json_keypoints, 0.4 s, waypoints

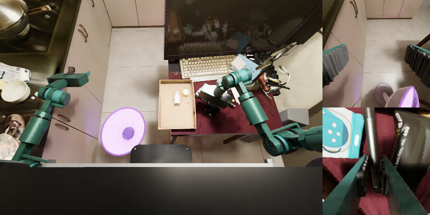R 414 -277 26, 12 -6 -99, -49 -87 -1, 16. L 559 452 113, 76 -1 -65, -1 -100 1, 80. Base. Camera 59 -2 842, 37 0 -93, 0 -100 0
{"right": {"points": [399.4, -270.3, 145.3, 422.4, -261.3, 26.5, 404.9, -292.7, 26.2]}, "left": {"points": [468.4, 453.6, 191.7, 558.8, 402.2, 113.8, 559.6, 502.2, 112.9]}, "base": [0.0, 0.0, 0.000]}

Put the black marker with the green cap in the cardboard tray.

{"right": {"points": [400.3, -271.4, 145.3, 419.2, -269.6, 26.3, 408.1, -288.5, 26.3]}, "left": {"points": [468.4, 453.9, 191.4, 559.0, 402.5, 113.6, 559.8, 502.5, 112.7]}}
